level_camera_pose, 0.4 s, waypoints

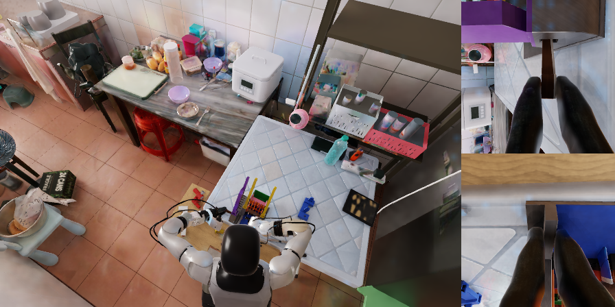R 141 1155 369, 9 97 21, -88 -2 47, 9. L -12 1141 451, 78 46 42, -27 85 -44, 12. Camera 1199, 1 82 57, 100 -2 0
R535789342509597521412498547009 L497785363578546542473585456012

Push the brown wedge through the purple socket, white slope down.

R535789342509597521412498547001 L500786361579546541473585456000
